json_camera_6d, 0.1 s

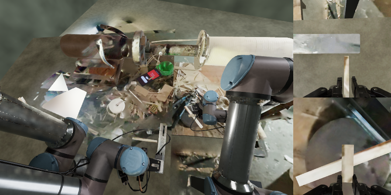R 402 135 1053, 7 47 88, -16 -87 47, 21. L -13 326 650, 8 47 88, -15 88 -46, 20. Camera 1053, -8 -47 -88
{"right": {"position": [0.402, 0.135, 1.053], "rotation": [-0.984, 0.176, -0.012, -0.160, -0.867, 0.472], "gripper": 0.021}, "left": {"position": [-0.013, 0.326, 0.650], "rotation": [0.985, 0.101, -0.138, -0.154, 0.877, -0.456], "gripper": 0.020}}

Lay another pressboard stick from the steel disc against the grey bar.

{"right": {"position": [0.401, 0.125, 1.035], "rotation": [-0.985, 0.174, -0.011, -0.158, -0.867, 0.472], "gripper": 0.000}, "left": {"position": [-0.015, 0.317, 0.634], "rotation": [0.985, 0.100, -0.140, -0.154, 0.877, -0.455], "gripper": 0.019}}
